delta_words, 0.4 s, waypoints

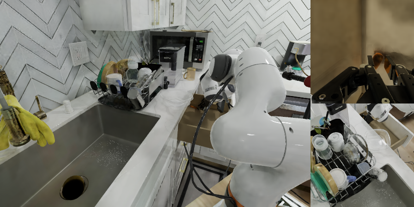R 341 606 1106, -32 72 61, -36 50 -78, 25. Camera 426, 0 46 89, 100 0 0

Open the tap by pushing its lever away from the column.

R left 5 up 120 near 87 tipnear 15 cw 1 tipleft 3 open 1
